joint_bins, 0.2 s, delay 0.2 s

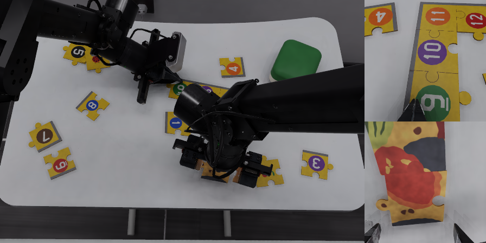R joints 50 113 57 -35 0 67, 200 -68 27, -4 1 -100, -31 -95 0, 65. L joints -20 144 92 -19 47 72, 411 10 12, -8 -77 -63, -99 14 -5, 0. Camera -12 10 711, 42 -2 -91, 0 -100 2

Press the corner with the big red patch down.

124 132 130 130 131 124 69 128 128 128 128 128 128 0
